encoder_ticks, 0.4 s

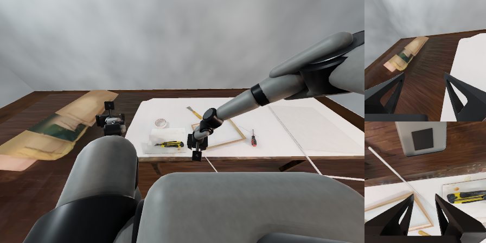R joints -88 17 -113 -96 -14 -6 -42, 354 -9 68, -1 0 -100, 14 99 -1, 47. L joints 12 17 30 -119 -1 43 -1, 528 514 157, 75 56 -35, 45 -82 -34, 89. Torso joints 556. Base. Camera 66 61 593, 69 1 -72, 0 -100 -2
1051,2237,758,961,1891,1977,1571,47,2180,2238,2394,693,2031,2539,2038,89,556,0,0,2048

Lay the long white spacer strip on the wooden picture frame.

1028,2271,718,970,1603,1782,1690,39,2180,2238,2394,693,2031,2539,2038,90,556,0,0,2048
